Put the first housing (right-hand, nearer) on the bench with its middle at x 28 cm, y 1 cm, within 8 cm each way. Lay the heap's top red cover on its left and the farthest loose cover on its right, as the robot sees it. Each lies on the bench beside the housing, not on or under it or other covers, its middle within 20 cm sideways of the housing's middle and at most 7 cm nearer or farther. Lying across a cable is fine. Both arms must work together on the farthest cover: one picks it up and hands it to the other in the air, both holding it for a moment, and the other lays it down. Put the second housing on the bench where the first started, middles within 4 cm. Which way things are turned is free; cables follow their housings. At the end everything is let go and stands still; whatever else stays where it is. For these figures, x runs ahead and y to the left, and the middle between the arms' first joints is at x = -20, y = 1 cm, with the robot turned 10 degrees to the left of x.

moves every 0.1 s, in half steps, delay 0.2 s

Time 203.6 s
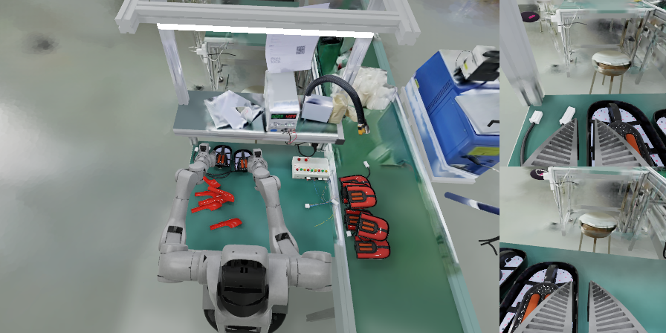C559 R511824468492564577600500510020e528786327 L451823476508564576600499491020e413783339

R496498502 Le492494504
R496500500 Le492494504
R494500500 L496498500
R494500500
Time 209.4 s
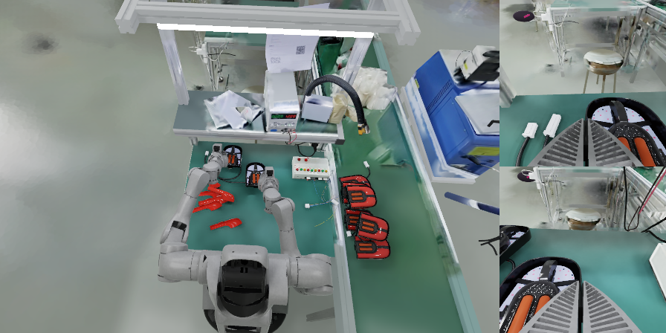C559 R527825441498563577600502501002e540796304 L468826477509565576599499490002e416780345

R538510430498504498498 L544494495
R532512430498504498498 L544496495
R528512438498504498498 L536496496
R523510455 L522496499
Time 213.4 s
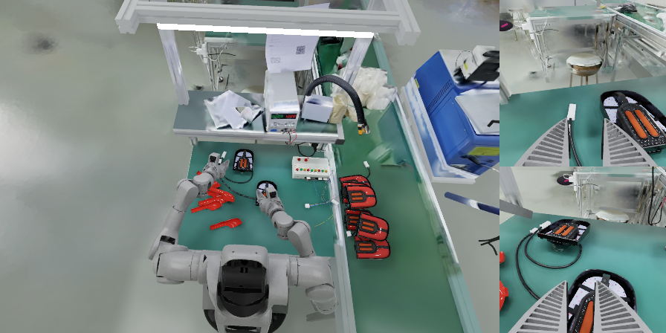C559 R518821415475559577596505527035e566797284 L469817457523561575596498472044e402781329

R439492512506470502500 L460510432502520500500
R443498511504472498500 L460512430500520500500
R449500515502474496500 L462514428500520500500
R471498516502484496500e531486552 L475516449498514502500
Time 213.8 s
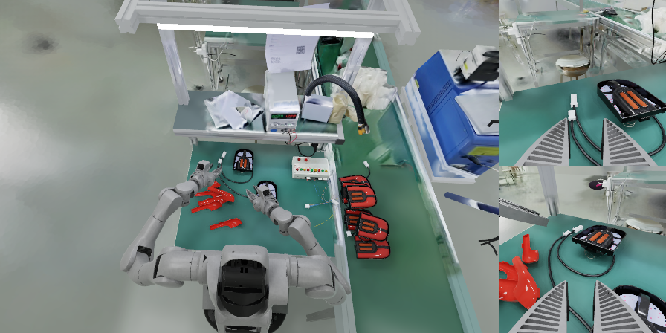C559 R504820415458557571588505548035e578795292 L460816446534559573591497460044e385769316

R473500514502484496500e531484554 L479520447498514500500
R459504512500478496500 L469506444500518498500
R449504515500476496500 L466516430498520500500
R451502517502476494500 L464522428498520500500
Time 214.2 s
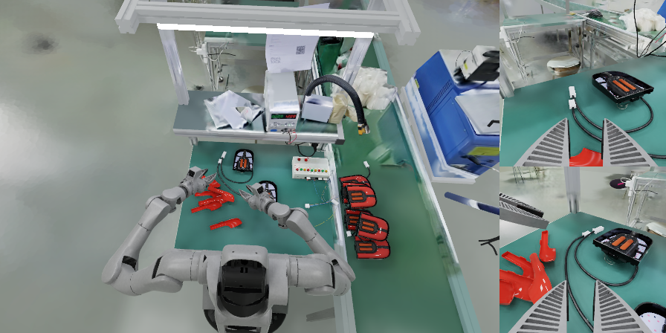C559 R494821416449558563579504561035e583793302 L453815437542557570587498450044e377759303

R453500519502476494500 L464520428498518498500
R451498521502476496500 L462520428498518498500
R451498521502476496500 L462518428498518498500
R451500521502476496500 L462516430500518496500
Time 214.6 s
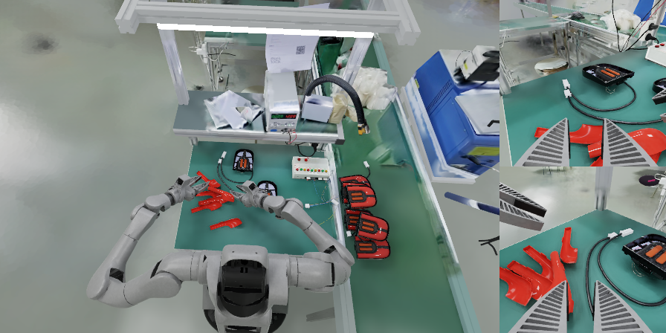C559 R483824417440561552567503574035e585790315 L445815425551556565579499438044e373750290

R453496521502478496500 L464514436500518496500
R457494521502482496500 L467512446500514498500
R465492518504486498500 L473508457500510498500
R473492514502488500500e498480536 L480506465498508498500
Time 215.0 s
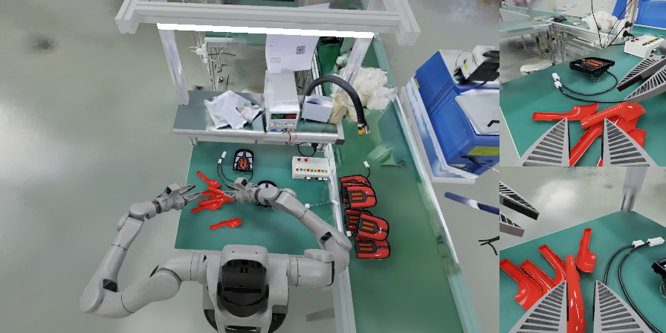C559 R472826418434563540554502584035e584786327 L438816413560554559570499429044e373745281

R479496509502490500500e498482530 L482504473500508498500
R485496511502492498500 L485502477500508500500
R486498509502494498500 L487502481
R486496507502494500500 L491502482500504498500
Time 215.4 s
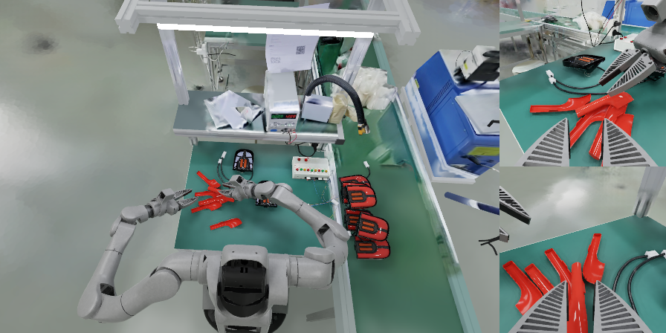C559 R467826419431563535546502589035e583783334 L434817407564554555566499424044e374744277

R488496505 L493504484
R492496506500496500500 L491502488500504500500
R490498503 L493502488
R492498504502496498500 L493502488
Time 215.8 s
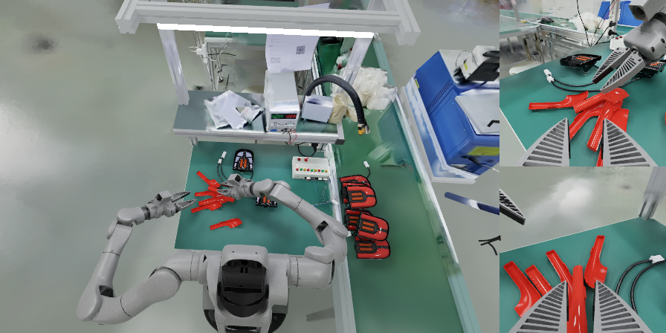C559 R465826420430564533543501590035e582782337 L432817404566553553564499423044e374743276

R490498503 L493502488500504498500
R494496506 L496502492
R498498502
hold
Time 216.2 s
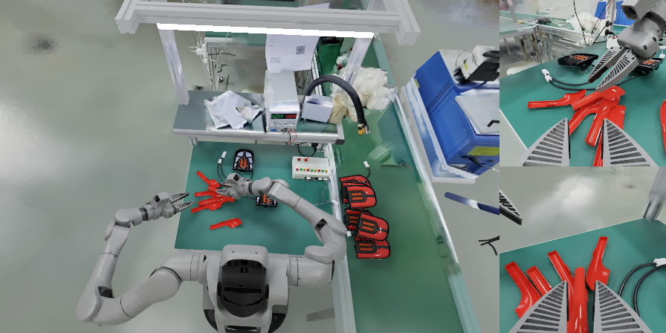C559 R463826420430564531541501591035e581781338 L431817402567553552562499422044e374743275

hold
hold
hold
hold
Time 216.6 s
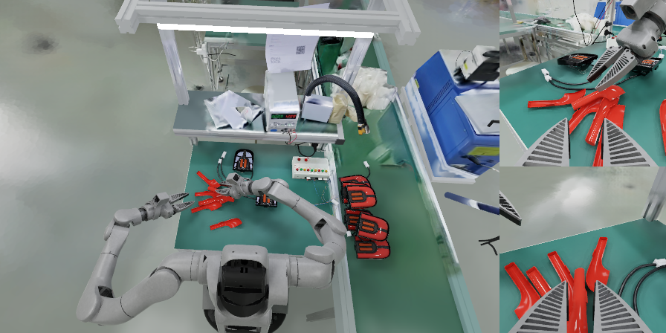C559 R463826420430564531541501591035e580781339 L431817402567553552562499421044e374743275

hold
hold
R498504500
R494510500
R488522501500500500496
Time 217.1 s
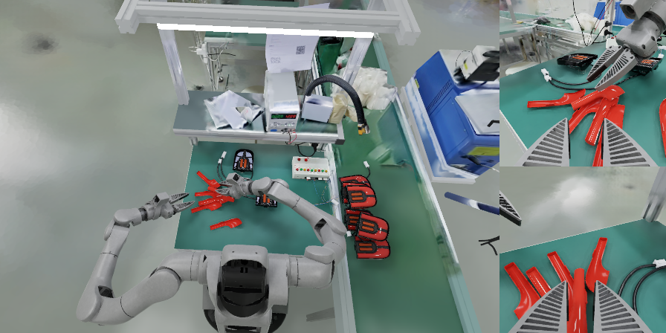C559 R463826420430564531541500591035e580781338 L431817402567553552562499421044e374743275

R482532501
R482536499
R482532501
R486526503
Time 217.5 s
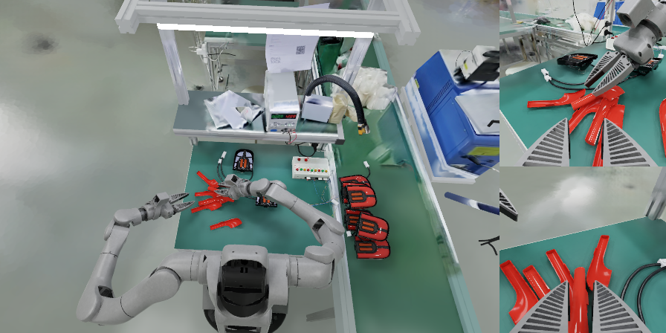C559 R461830421430564532541500591032e579782338 L431817402567553552562499421044e374743275

R488522501
R492516500
R496512498
R498508498498502500468
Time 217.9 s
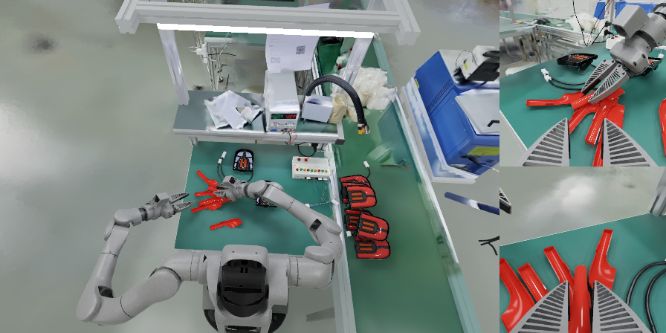C559 R458835422430564532541500591032e577783338 L431817402567553552562499421044e374743275

R498506498498502500468
R500504498498502500479
R502504500498502500479
R500502498498500500479
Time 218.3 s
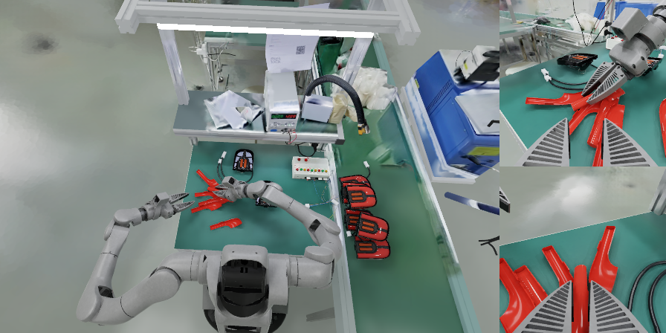C559 R458836421430564532542500591021e576783338 L431817402567553552562499421044e374743275

R500494498
R500486498
R500468500
R500452502
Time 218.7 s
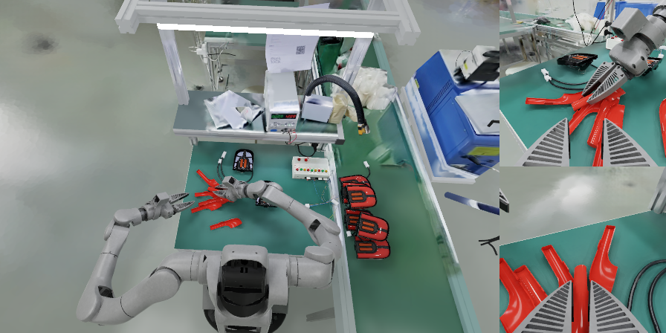C559 R458835421430565531542501591021e576783338 L431817402567553552562499421044e374743275

R500458504
R500470504
R498484504
R498490504e496504496
